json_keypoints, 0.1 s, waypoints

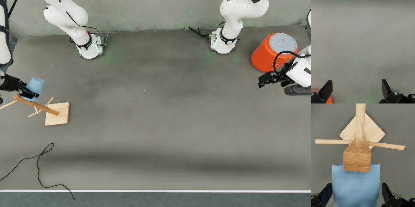R 470 -657 297, -12 11 -99, -66 -75 0, 89. L 542 489 440, -5 -2 -100, 0 -100 2, 89. Camera 820 42 1047, -33 -4 -94, 1 100 -5
{"right": {"points": [484.4, -670.2, 415.1, 505.8, -616.4, 296.7, 434.3, -698.4, 296.5]}, "left": {"points": [547.9, 491.8, 559.5, 541.5, 434.6, 440.8, 541.8, 543.9, 438.5]}}

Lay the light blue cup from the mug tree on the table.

{"right": {"points": [482.3, -666.5, 418.5, 504.0, -612.8, 300.1, 433.1, -695.4, 299.7]}}
